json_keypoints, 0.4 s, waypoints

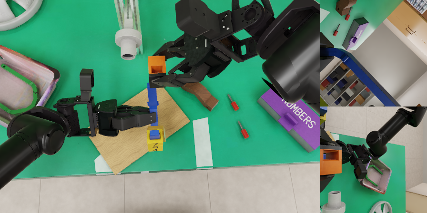R 494 -6 378, 0 77 -64, 100 0 -1, 44. L 467 16 160, 1 -100 0, -71 -1 70, 12. Camera 207 4 978, 33 -1 -94, -4 -100 0
{"right": {"points": [494.5, -98.4, 454.9, 462.0, -6.3, 378.2, 525.8, -6.2, 377.8]}, "left": {"points": [464.9, 136.2, 160.3, 455.2, 16.1, 171.3, 478.1, 16.5, 148.7]}}

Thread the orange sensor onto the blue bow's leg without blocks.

{"right": {"points": [495.9, -84.9, 455.3, 469.4, 6.9, 378.4, 520.0, 7.4, 378.2]}, "left": {"points": [464.8, 136.2, 160.2, 459.4, 16.1, 166.9, 473.6, 16.4, 152.9]}}
